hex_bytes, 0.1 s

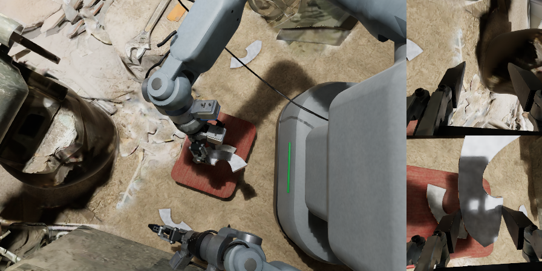R 16 819 11, 33 80 -50, -28 -42 -86, 51. L -145 800 -201, -79 61 10, -55 -76 34, 50. Camera 1058, -1 100 9, 100 1 0

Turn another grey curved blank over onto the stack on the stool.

7CF7D98C98CB7B2766E5E84177C8A49468957207F3
